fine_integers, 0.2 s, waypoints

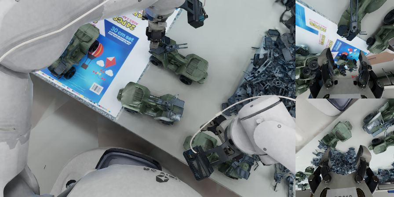R 263 -128 157, -3 7 -100, 69 72 3, 78. L 489 119 141, 0 0 -100, -93 -36 0, 78. Camera 136 71 857, 23 0 -97, 33 -94 8
26274,-12826,15661,-11432,-28675,-752,7782,48867,11945,14062,25924,-17725,-38,7796

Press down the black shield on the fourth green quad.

25393,-17049,14953,-9033,-28964,297,7820,50042,8949,13036,24874,-19133,-87,7823
